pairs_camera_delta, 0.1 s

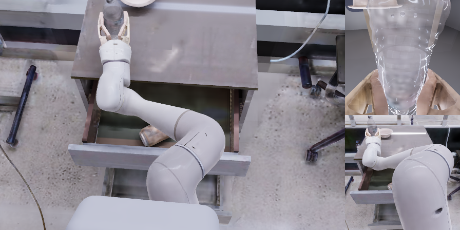R -182 -308 1293, -7 -97 21, -100 6 -4, 58. Camera 1121, 0 -48 -88

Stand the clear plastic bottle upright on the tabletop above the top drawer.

position x=-3 y=+5 z=+12 rotation rx=-0.1 ry=-0.1 rz=-0.2 grip=-40
